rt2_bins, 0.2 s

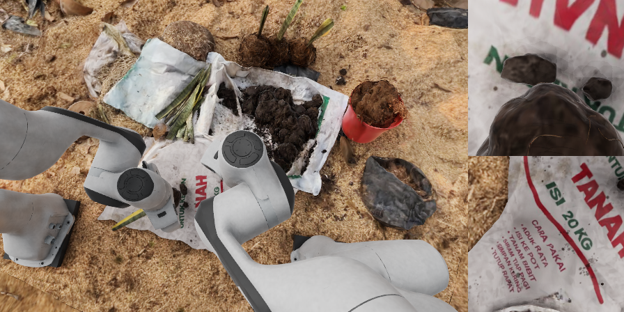R 171 -155 208, -1 -1 -100, 38 93 -1, 77. L 103 57 81, 1 1 -100, -83 -56 -1, 67. Camera 40 -158 923, 26 4 -96, 15 -99 0

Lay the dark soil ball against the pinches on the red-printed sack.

0 128 128 128 128 128 128 0 128 128 128 128 128 128 47
